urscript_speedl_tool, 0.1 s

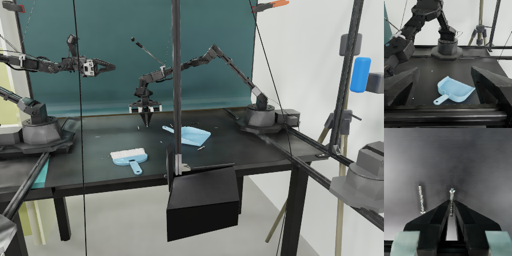R -215 403 1268, 1 100 -2, 97 0 23, 3. L -307 117 1086, 97 0 24, 24 -3 -97, 65. Camera 425, 0 32 95, 100 0 0

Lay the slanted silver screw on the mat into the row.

speedl(in_tool([-0.003, 0.017, 0.038, -0.01, 0.00, -0.02]), a=5) # right
rq_move(254) # right
speedl(in_tool([0.000, 0.000, 0.000, 0.00, 0.00, 0.00]), a=5) # left
rq_move(0) # left
